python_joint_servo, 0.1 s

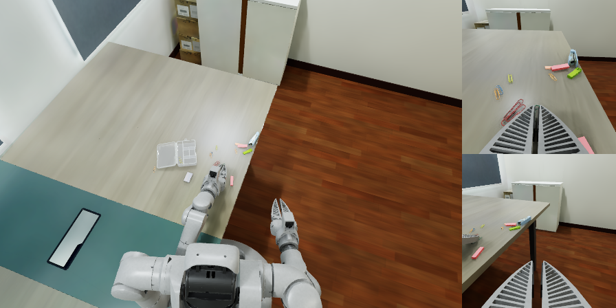R joints -125 -23 18 -168 30 -26 -17, 358 -240 104, 91 6 -41, 7 -100 0, 12. L joints 62 -7 23 -131 13 62 2, 567 16 15, 85 -20 -49, -23 -97 0, 5. Camera -126 -36 1244, 53 1 -85, 5 -100 2
right.servo_j([-2.185, -0.409, 0.312, -2.936, 0.527, -0.451, -0.301])
right.gripper.move(0.012)
left.servo_j([1.086, -0.129, 0.408, -2.290, 0.219, 1.074, 0.037])
left.gripper.move(0.005)

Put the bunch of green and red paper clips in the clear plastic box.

left.servo_j([1.078, -0.128, 0.415, -2.301, 0.223, 1.098, 0.035])
left.gripper.move(0.001)
